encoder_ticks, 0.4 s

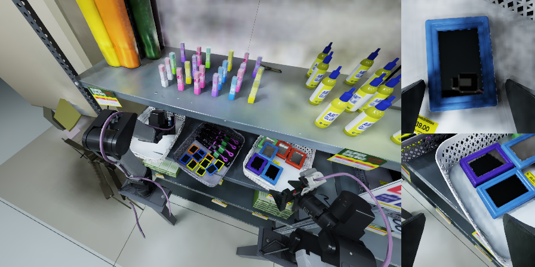R joints -3 12 21 -38 -41 -20, 166 -215 135, 69 63 -36, 68 -74 0, 87. L joints 10 87 24 29 -10 -7, 342 399 20, 77 32 -56, 38 -92 0, 87. Camera -120 1 700, 58 22 -79, 35 -94 0
2013,2182,2285,1618,1576,1817,87,2165,3043,2325,2375,1934,1970,87

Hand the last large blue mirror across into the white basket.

2020,2183,2295,1615,1553,1817,87,2172,3056,2322,2374,1940,1972,87
